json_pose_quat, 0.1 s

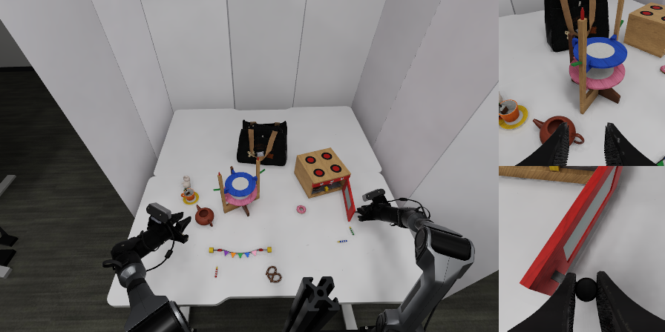R 439 -370 83, 62 27 -74, 40 -92 0, 16. L 303 305 255, 77 -46 -44, -51 -86 -1, 26. Camera -129 78 961, 68 1 -73, 0 -100 -2
{"right": {"position": [0.439, -0.370, 0.083], "rotation": [0.073, -0.913, -0.188, -0.355], "gripper": 0.016}, "left": {"position": [0.303, 0.305, 0.255], "rotation": [0.139, 0.817, -0.228, 0.510], "gripper": 0.026}}

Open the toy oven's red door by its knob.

{"right": {"position": [0.446, -0.410, 0.082], "rotation": [0.096, -0.899, -0.228, -0.363], "gripper": 0.001}, "left": {"gripper": 0.027}}
